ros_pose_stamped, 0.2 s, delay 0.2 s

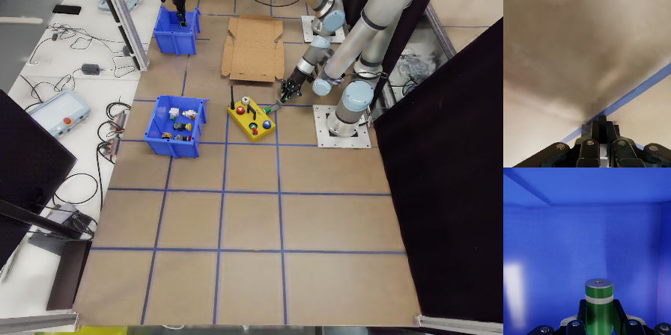R 833 -287 78, 0 0 -100, -2 -100 0, 26. L 280 232 29, 45 35 -82, -60 80 1, 9. Camera 465 1133 1020, -3 -46 -89, -100 -1 3
right_pose: {position: {x: 0.8329, y: -0.2873, z: 0.0784}, orientation: {x: -1.000, y: 0.012, z: 0.002, w: 0.001}}
right_gripper: {position: 0.0256}
left_pose: {position: {x: 0.2795, y: 0.2324, z: 0.0288}, orientation: {x: -0.302, y: 0.905, z: 0.097, w: 0.282}}
left_gripper: {position: 0.0089}

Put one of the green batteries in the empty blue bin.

right_pose: {position: {x: 0.8326, y: -0.2888, z: 0.0485}, orientation: {x: -1.000, y: 0.012, z: 0.002, w: 0.001}}
right_gripper: {position: 0.0003}
left_pose: {position: {x: 0.2797, y: 0.2324, z: 0.0288}, orientation: {x: -0.302, y: 0.905, z: 0.097, w: 0.282}}
left_gripper: {position: 0.0002}
